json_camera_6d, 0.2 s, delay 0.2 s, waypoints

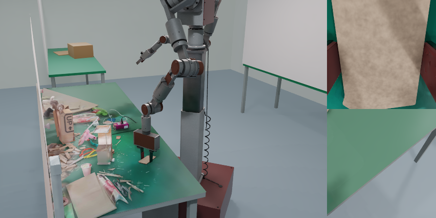R -206 -413 2662, -69 55 48, 35 -33 88, 84. L -96 282 1733, -1 94 33, 83 19 -52, 53. Base. Camera 871, 0 -94 -34
{"right": {"position": [-0.206, -0.413, 2.662], "rotation": [-0.637, -0.770, -0.039, 0.346, -0.330, 0.878], "gripper": 0.084}, "left": {"position": [-0.096, 0.282, 1.733], "rotation": [0.557, -0.275, 0.783, 0.830, 0.190, -0.524], "gripper": 0.053}, "base": [0.000, 0.000, 0.000]}

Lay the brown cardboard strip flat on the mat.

{"right": {"position": [-0.206, -0.413, 2.662], "rotation": [-0.638, -0.769, -0.041, 0.344, -0.333, 0.878], "gripper": 0.084}, "left": {"position": [-0.094, 0.277, 1.736], "rotation": [0.554, -0.277, 0.785, 0.833, 0.189, -0.521], "gripper": 0.043}, "base": [0.000, 0.000, 0.000]}
